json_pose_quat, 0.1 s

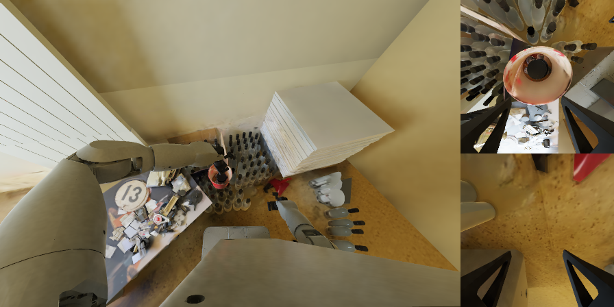R 323 -319 -153, 0 1 -100, 0 -100 -1, 89. L 521 123 201, 1 -1 -100, -81 -58 0, 83. Base. Camera 162 62 1002, 51 -1 -86, -1 -100 1
{"right": {"position": [0.323, -0.319, -0.153], "rotation": [0.003, -1.000, 0.000, 0.000], "gripper": 0.089}, "left": {"position": [0.521, 0.123, 0.201], "rotation": [0.000, 0.889, -0.458, 0.005], "gripper": 0.083}, "base": [0.000, 0.000, 0.000]}

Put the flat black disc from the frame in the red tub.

{"done": true}
